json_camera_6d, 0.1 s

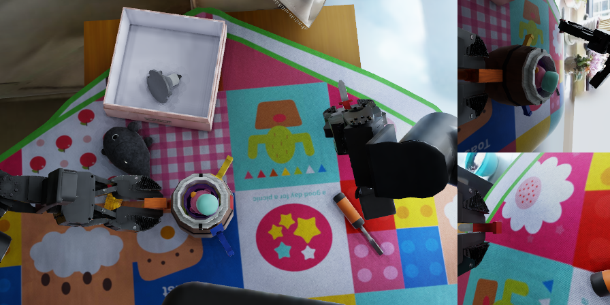R 210 -74 1111, 7 -29 95, -96 24 14, 11. L -124 88 1057, 88 11 46, 1 97 -24, 16. Camera 1115, 0 -23 -97
{"right": {"position": [0.210, -0.074, 1.111], "rotation": [0.266, 0.926, 0.267, -0.961, 0.235, 0.143], "gripper": 0.011}, "left": {"position": [-0.124, 0.088, 1.057], "rotation": [0.474, -0.213, -0.854, 0.006, 0.971, -0.238], "gripper": 0.016}}

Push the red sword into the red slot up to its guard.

{"right": {"position": [0.197, -0.057, 1.106], "rotation": [0.390, 0.861, 0.328, -0.916, 0.327, 0.231], "gripper": 0.000}, "left": {"position": [-0.124, 0.088, 1.057], "rotation": [0.473, -0.212, -0.855, 0.007, 0.971, -0.237], "gripper": 0.000}}
